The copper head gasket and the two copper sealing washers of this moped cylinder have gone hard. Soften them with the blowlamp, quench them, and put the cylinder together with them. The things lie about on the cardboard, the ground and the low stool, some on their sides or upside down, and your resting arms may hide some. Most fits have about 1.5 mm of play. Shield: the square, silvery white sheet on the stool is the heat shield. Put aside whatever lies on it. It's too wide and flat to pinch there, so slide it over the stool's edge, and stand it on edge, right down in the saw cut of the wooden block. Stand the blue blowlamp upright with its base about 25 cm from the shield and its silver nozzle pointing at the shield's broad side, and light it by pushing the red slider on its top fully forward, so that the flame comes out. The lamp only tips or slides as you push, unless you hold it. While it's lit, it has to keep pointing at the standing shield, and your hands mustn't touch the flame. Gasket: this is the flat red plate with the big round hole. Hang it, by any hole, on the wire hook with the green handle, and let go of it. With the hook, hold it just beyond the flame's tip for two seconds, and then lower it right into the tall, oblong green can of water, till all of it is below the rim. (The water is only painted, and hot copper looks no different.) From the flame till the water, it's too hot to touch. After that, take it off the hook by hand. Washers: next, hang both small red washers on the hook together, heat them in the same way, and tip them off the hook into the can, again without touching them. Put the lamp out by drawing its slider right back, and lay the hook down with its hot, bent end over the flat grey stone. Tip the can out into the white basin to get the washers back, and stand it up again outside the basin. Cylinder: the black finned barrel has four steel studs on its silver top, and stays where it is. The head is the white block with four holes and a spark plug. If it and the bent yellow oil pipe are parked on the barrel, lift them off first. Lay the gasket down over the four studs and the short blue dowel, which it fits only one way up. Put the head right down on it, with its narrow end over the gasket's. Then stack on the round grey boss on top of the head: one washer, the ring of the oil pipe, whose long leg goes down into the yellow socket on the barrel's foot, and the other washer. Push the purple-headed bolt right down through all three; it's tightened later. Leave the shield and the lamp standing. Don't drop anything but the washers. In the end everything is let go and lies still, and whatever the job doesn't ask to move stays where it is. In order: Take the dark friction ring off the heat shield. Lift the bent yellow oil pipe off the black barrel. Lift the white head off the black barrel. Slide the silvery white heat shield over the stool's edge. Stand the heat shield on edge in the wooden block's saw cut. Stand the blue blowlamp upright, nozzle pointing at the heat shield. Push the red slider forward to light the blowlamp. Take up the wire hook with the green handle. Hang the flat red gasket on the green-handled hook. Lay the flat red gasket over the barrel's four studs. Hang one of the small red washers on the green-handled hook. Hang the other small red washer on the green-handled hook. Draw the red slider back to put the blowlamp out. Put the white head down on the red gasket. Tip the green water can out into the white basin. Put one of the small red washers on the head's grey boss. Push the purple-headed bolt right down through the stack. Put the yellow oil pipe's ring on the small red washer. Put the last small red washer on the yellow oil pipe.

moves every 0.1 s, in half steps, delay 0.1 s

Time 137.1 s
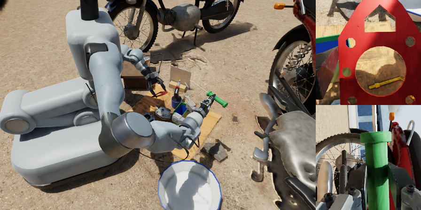C546 R575663426565494576496400495022e478606323 L506709471554561442429496430081e387659557

L458546491525498520490
L459546489523498521490
L459550489524500522490e694386650
L453570509535500525490e726378620
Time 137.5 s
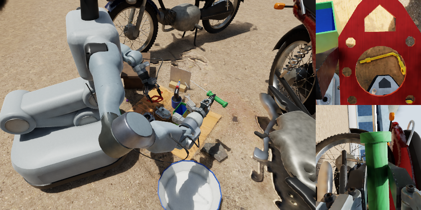C546 R575663426565494576496400495022e478606323 L500716468547574452431496427081e403652566

L447584518540500529490e719402565
L450590526540500529490e703426522
L461584521540500524490e674454484
L485544510522502512490
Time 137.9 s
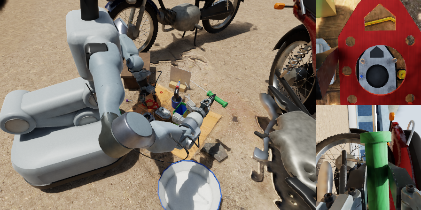C546 R575663426565494576496400495022e478606323 L490732470531591473434500425081e435640575

L491532501512502507490
L489542505510498508490e542500480
L486542497508500509490e550498477
L495524503507500503490
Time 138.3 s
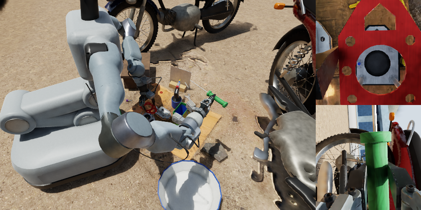C546 R575663426565494576496400495022e478606323 L488739470526594479433502425081e448638571

L501518502
L496522498501500502490e532484491
L493524497e543478489
L501518504
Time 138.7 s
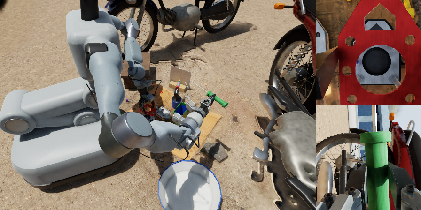C546 R575663426565494576496400495022e478606323 L488743470526595481434503425081e454637569

L498516504
L497514499e533482488
L498516497501500502490e542476484
L499514503
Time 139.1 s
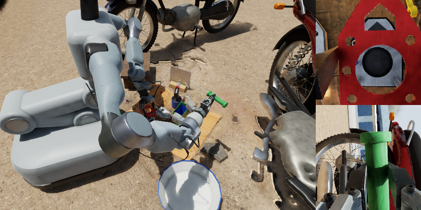C546 R575663426565494576496400495022e478606323 L487746470525595481434502425081e458634568

L501508502
Le511492495
Le511492495
hold
